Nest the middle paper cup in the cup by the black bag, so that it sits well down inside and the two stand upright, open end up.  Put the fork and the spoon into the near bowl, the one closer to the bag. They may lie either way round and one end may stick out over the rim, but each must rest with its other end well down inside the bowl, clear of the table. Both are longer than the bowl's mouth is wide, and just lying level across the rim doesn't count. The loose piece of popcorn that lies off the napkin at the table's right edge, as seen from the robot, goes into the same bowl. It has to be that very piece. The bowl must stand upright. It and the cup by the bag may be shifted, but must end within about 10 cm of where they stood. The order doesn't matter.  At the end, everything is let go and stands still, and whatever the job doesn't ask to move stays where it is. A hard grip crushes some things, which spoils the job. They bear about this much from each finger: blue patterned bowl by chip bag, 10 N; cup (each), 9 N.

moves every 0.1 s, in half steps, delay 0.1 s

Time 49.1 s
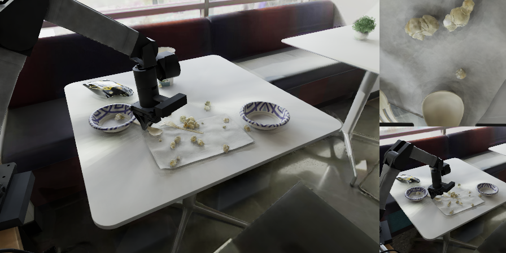C536 R462609402504600497432501427011

hold
R506496499502508498500
R512494497502516498500
R516490496502530498500
R520486498502542498500
R522482499504550496500
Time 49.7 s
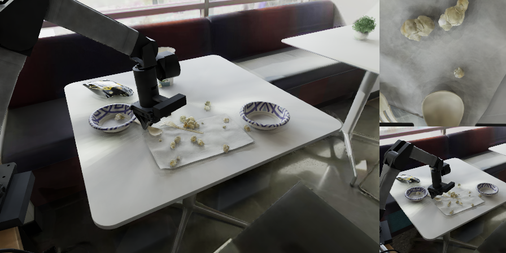C536 R462609402504600497427501431011

R526480501505554493500
R524472499505548491500
R522462497505540489500
R520428500508526481500
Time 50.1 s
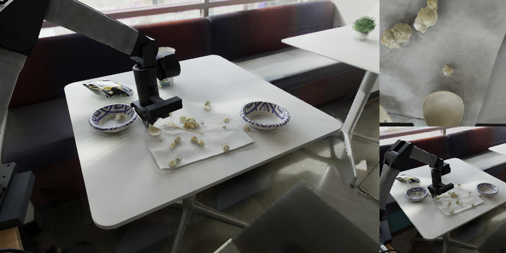C536 R464608404503600497414502449011

R519396506511516471500
R505388509515510470500
R487400512515504476500
R449438514519500492500
